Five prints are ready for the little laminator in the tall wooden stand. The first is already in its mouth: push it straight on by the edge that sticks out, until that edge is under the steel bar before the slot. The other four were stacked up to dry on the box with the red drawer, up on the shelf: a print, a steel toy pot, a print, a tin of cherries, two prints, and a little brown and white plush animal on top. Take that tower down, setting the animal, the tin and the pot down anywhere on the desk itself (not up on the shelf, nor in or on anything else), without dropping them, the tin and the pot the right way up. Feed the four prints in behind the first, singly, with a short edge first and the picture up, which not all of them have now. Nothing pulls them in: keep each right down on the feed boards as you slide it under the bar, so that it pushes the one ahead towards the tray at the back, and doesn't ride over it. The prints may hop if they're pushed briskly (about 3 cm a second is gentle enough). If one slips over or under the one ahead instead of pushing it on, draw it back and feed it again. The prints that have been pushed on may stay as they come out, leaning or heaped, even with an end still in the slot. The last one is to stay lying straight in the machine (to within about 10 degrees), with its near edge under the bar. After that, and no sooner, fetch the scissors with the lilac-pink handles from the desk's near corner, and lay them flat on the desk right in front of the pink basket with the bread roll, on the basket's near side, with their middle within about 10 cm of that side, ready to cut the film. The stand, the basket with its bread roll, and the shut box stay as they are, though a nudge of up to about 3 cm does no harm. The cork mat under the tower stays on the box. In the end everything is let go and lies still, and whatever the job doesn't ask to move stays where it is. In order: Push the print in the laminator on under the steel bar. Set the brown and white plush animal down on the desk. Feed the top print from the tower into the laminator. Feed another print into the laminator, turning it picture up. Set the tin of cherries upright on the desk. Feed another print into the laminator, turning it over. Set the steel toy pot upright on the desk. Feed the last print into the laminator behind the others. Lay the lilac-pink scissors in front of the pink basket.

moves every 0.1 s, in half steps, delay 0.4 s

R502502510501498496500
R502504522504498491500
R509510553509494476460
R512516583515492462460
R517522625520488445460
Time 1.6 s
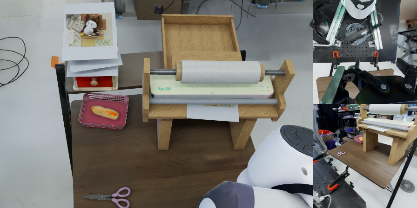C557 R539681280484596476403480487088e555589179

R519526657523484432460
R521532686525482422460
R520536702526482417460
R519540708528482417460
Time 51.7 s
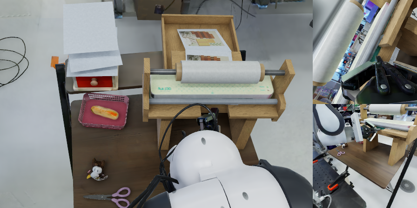C557 R558718387532502595548586483000e529607276

R389408434485488434518
R366396439480486420509e506418389
R353396437477486413500
R350400442475486407500
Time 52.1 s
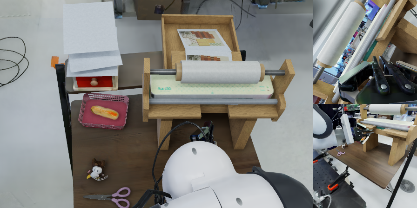C557 R553719377528502596553583483012e527604273

R353404446475484403500
R364418462479484396500
R371430477485484393500
R378448500494482385500
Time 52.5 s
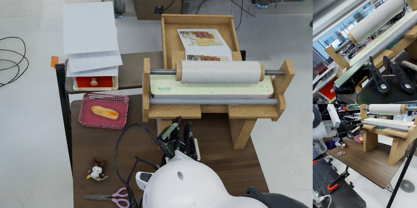C557 R532708372519501598580558483031e524596261

R377462518499482382500
R379478536504480377500
R377490549508478374500
R379498557510476376500
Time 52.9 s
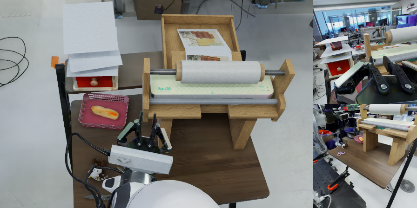C557 R504695369508503600600504492031e525590250

R383502560511474380500
R403502564511476392500
R418502569511478400500
R443502585513480410500
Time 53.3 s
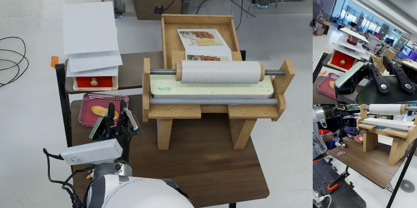C557 R485689374497499600585447502031e520591250

R461504600514480416500
R478506606514482426500
R489510608513484434500
R495514587511488451500
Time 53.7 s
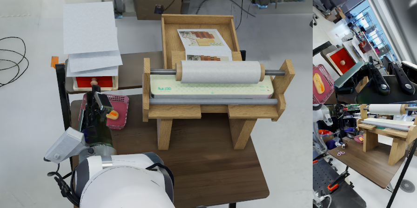C557 R469688384482499598546411507031e514597254

R497514566507492464500
R495514538504496477500
R495512517501498485500
R495508505500500490500
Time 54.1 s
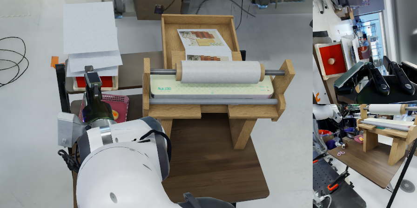C557 R466687398473500596512401504031e510602259

R500506498500500492500
R502504498501500494500
R504504497
R504504497
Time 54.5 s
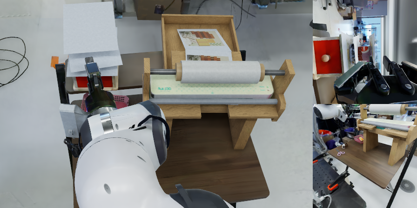C557 R466688405470501595502400502031e508606263

R504504497
R501504496
R501502496
R499500496
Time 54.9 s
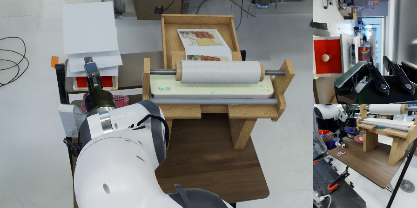C557 R465689405470501595500400501031e508607263

R501498496
R501498496
R502496498
R502496498
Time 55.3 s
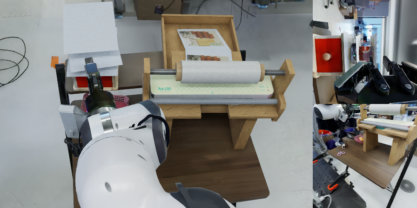C557 R465689405470502595499400501031e508607264

R503496504
R502496510
R504496522
R503494534
R499494545
R496500550e475536519
R490506553e469544518
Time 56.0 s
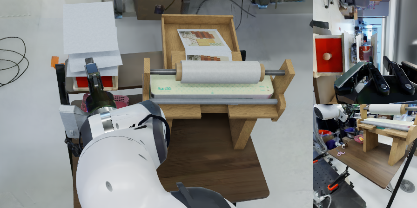C557 R466689405470502595499400502031e508607264

R484510552
R480512545
R477510539
R481510528
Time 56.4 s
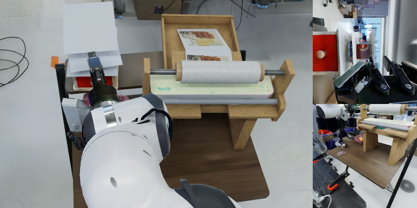C557 R468687410471501596498400501031e509608265

R486508521e474530505
R489508516e476524503
R490506512
R486506511499498504470
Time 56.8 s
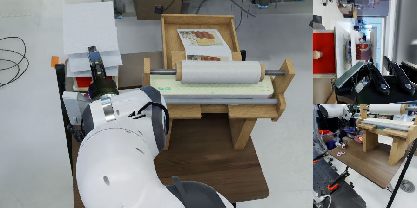C557 R467688414471501596498400501031e507611267

R484504509499498504470
R485504507498498502473
R491504506500500502483
R496502503500500502492e480512494
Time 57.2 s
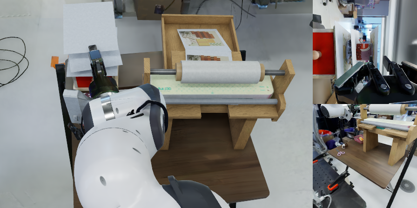C557 R467688416471501596498400501029e506613268

R502502502e487508494
R504488499
R504476497
R505444495
